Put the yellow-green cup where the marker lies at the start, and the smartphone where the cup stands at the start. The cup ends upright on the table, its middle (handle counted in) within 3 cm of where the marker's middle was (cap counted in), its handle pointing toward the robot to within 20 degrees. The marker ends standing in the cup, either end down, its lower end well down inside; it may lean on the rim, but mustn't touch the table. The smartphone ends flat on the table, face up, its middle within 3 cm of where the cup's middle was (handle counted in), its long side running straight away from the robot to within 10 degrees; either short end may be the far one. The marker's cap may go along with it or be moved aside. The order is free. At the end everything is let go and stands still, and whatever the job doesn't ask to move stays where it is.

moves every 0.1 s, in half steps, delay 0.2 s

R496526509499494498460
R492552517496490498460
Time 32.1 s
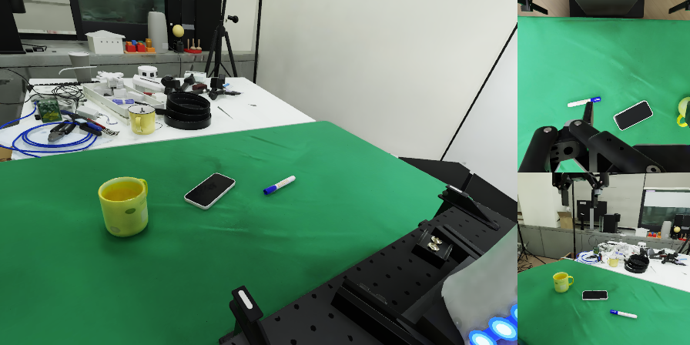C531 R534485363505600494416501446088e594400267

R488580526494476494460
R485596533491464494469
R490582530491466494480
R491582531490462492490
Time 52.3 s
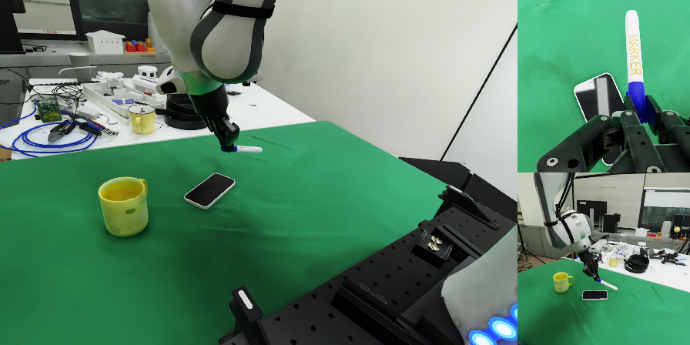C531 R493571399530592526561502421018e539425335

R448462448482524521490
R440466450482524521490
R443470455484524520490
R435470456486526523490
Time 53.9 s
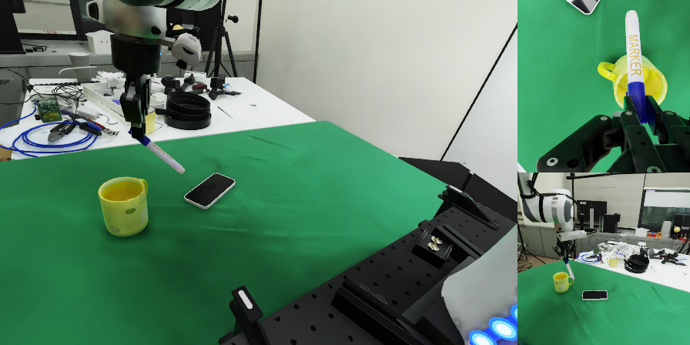C531 R451556371492600498512499401018e541420331

R459498476499516517490
R468498483500512512490
R474500485499510510490
R477500491500508507490
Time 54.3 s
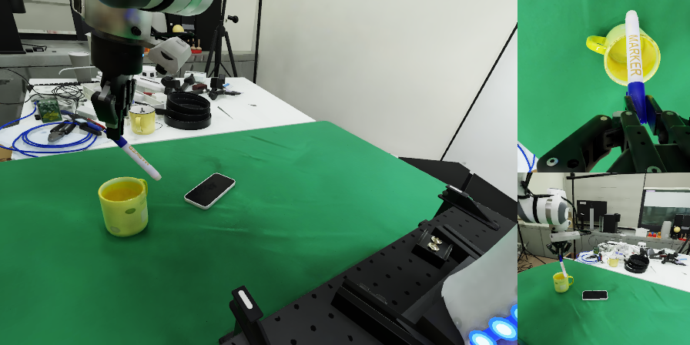C531 R443556366484599498504499400018e539421330

R480500494500508507490
R479500497500508507490
R477498498501506509490
R477500501501506509490
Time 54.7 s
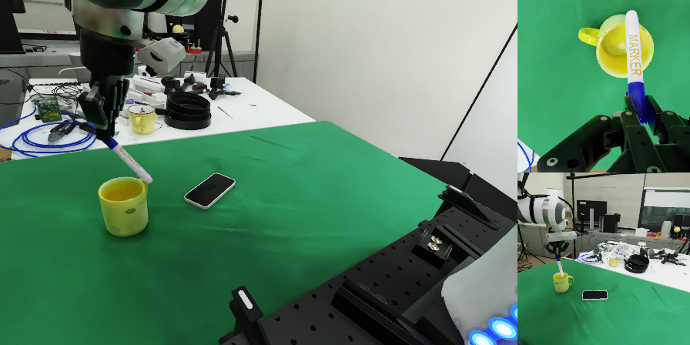C531 R441555363482598498501499400018e538421329

R481500503500506507490
R486502504500506504490
R488502507500504504490
R489502509500504504490
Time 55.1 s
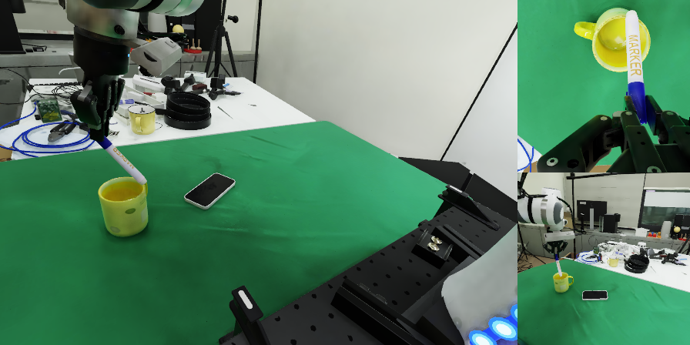C531 R439555362481598499500499400018e538421329

R490502511500504504490
R491502513500504504490
R493502511
R495504508
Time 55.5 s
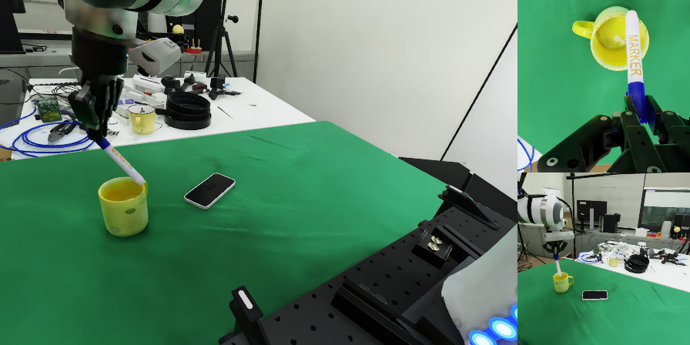C531 R438555362480598499499498400018e537421329

R498502504
hold
hold
hold
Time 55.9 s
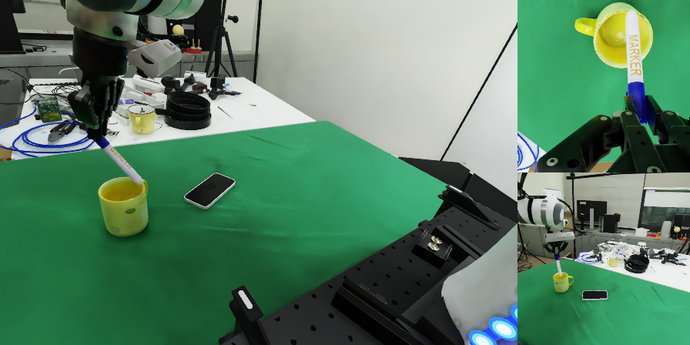C531 R438555363479598499497499400018e537422329

hold
hold
hold
hold
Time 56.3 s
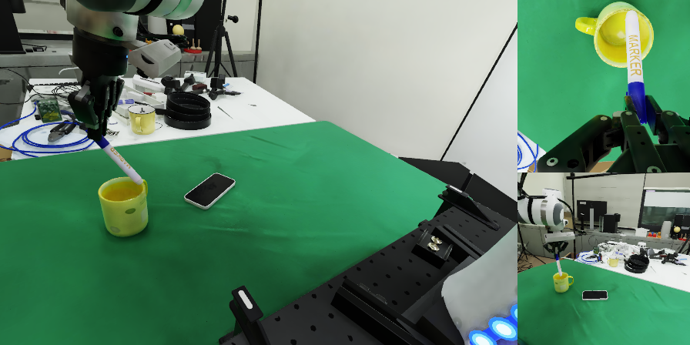C531 R437555363479598499498499400018e537422329

R485496502501500509490
R467492504500500519490
R473516503499500532490
R487542499500500540490
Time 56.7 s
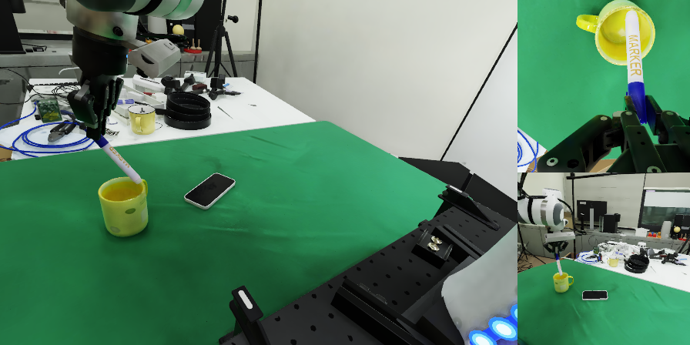C531 R436554364477597500498499400018e537422329

R514574496496500535490
R534592490496500528490
R533582489496500519490
R524576485496498512490
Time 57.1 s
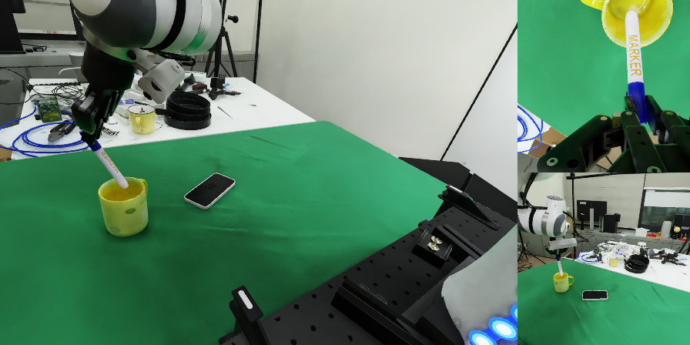C531 R434560366460592501498501400018e537427335

R514570482498498508490
R505550482497498507490
R500536486
R500522493
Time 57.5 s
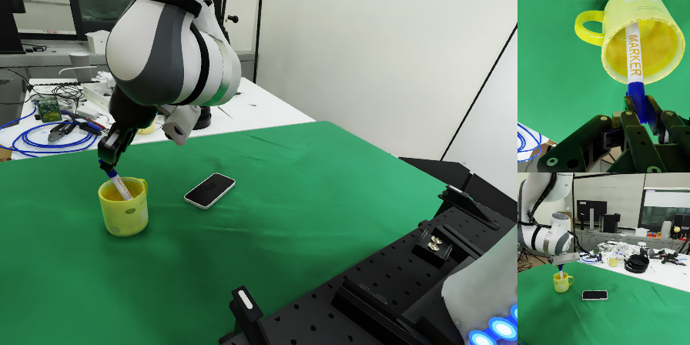C531 R438574365455590501497499400018e536435343

R499516498
R497508502501498502517
R496502500501498502517
R494498499501496502517
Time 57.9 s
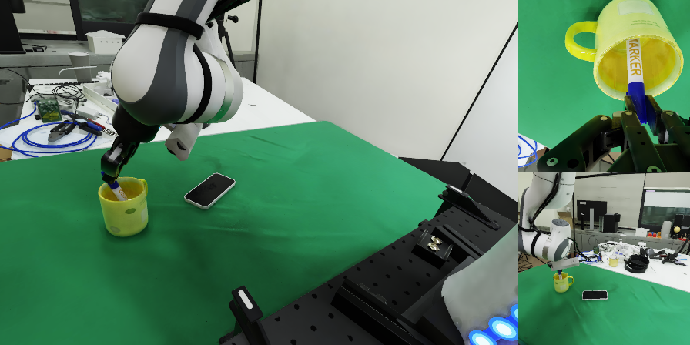C531 R439578364455589500497499400018e535439344

R493496497501496502508
R495498496
R495498496
R498500497
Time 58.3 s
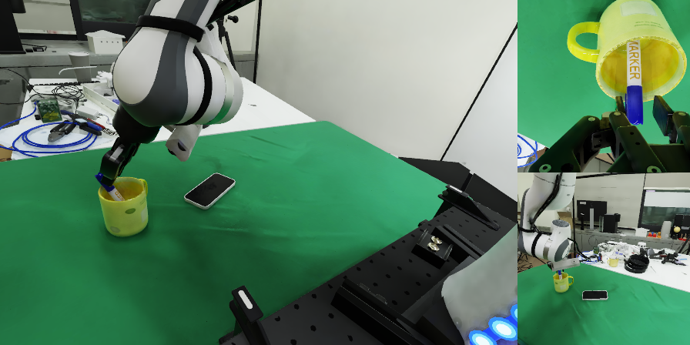C531 R439579364455589500498499400034e535439345

hold
hold
hold
hold
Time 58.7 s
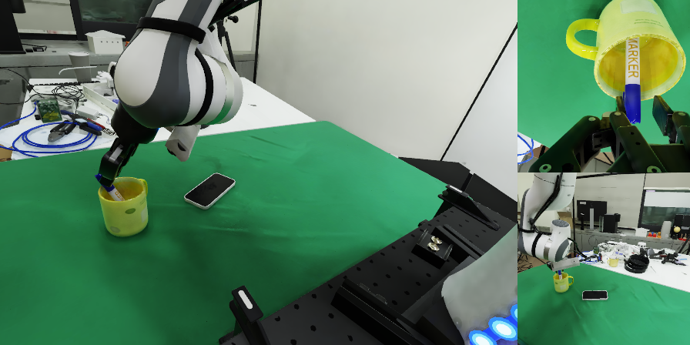C531 R439579364454589500500500400034e535439345

R504480500499500498500
R511460498497496495500
R517452494499484484500
R526446488499474472500
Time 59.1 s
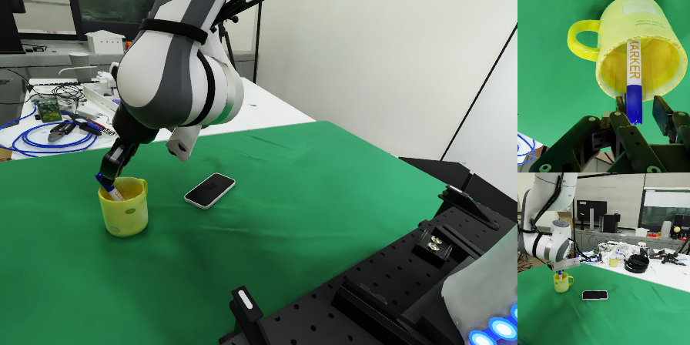C531 R439578364454589500500500400034e536439345

R533448484502464466500
R536452478504460462500
R538464471507456462500
R540476466509456461500
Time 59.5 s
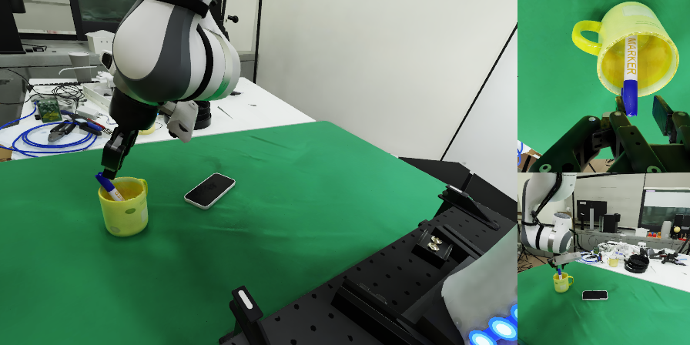C531 R441574364464593495510499401034e538434343

R537486465512456462500
R533494470512460466500
R528494477512466471500
R525494484510472475500
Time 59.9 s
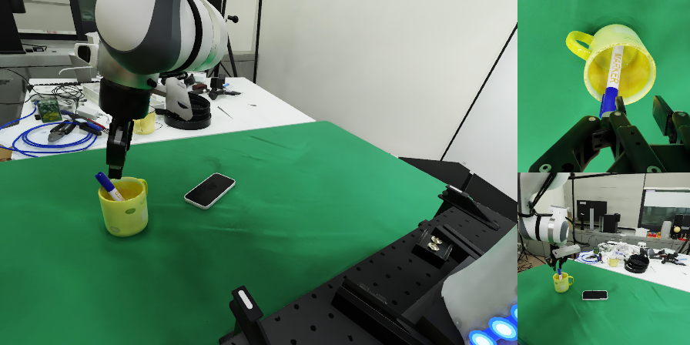C531 R445572359481598493529499404034e537430339

R525492487509474477500
R526492488509476480500
R525490487507476481500
R521490489507480484500
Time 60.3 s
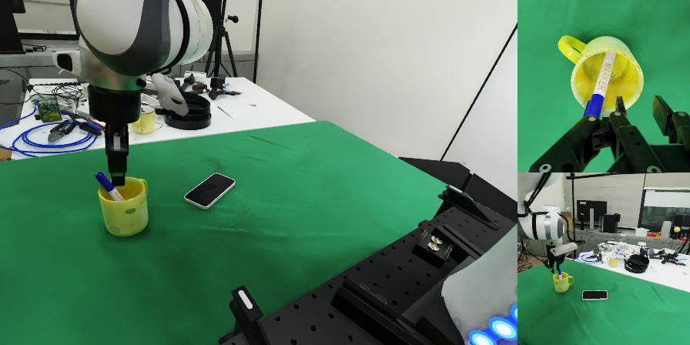C531 R447573357492600496540499408034e534429335

R517486494504486488500
R514484496504490491500
R513484499503492493500
R513482499503492493500
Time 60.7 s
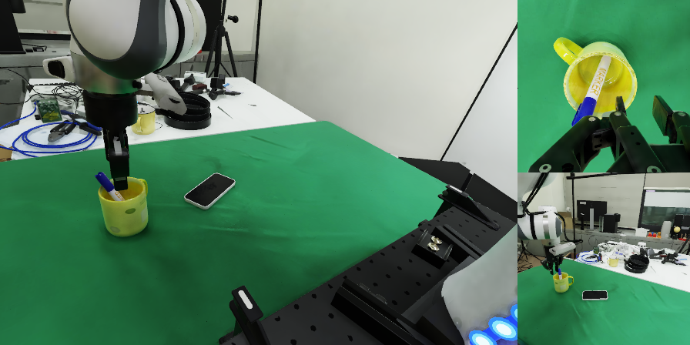C531 R448574355497600498545499411034e532429333

R513482499503492493500
R510484496501494494500
R507488496
R506494494
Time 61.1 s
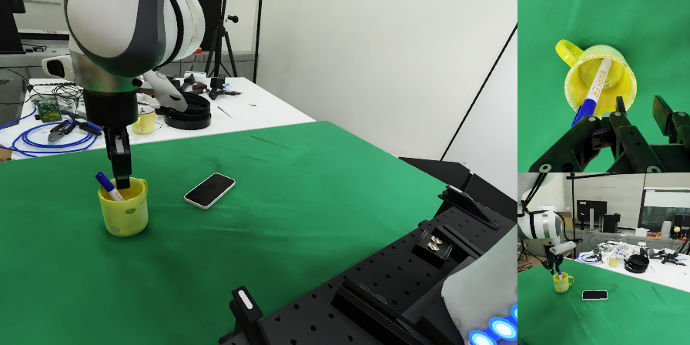C531 R449573356499600499547499412034e532429333

R506500494
R506504494
R505504497
R502504496
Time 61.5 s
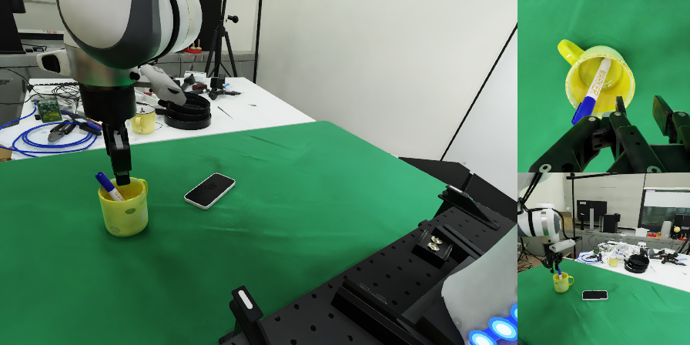C531 R449572355500600499549499413034e532427331

R501502497
hold
hold
hold
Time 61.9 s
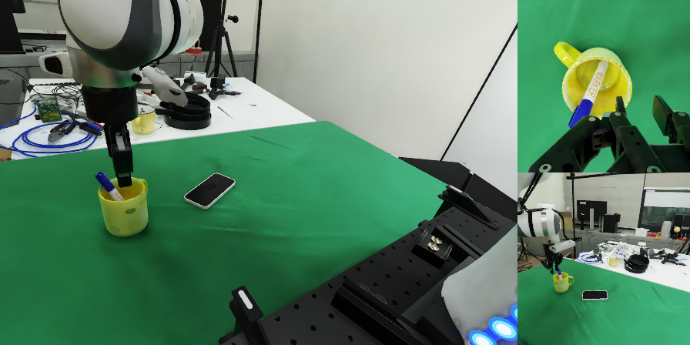C531 R450572355501600499548498413034e532428331

hold
R497520499
R497542499
R496562500
R494574502
R489574502
R486562504
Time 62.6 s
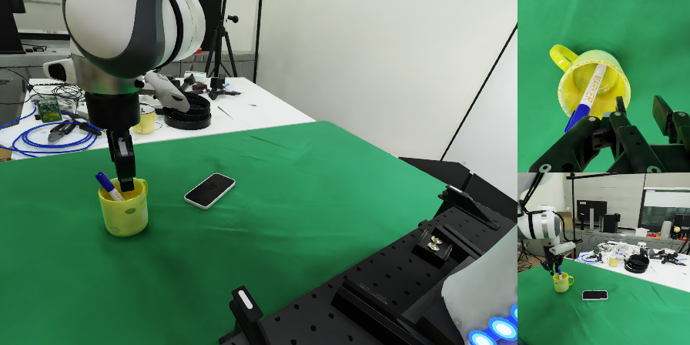C531 R451575355501600498548498412034e532429332

R482552509
R479544511
R477540512
R477540512
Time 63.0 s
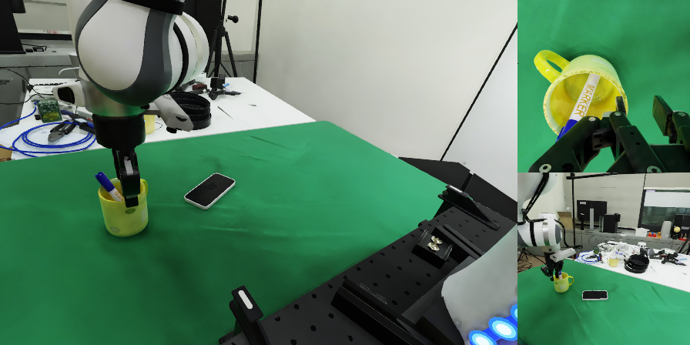C531 R453582353501600497548497412034e529433333

R479540511
R479540511
R480538510
R480532510
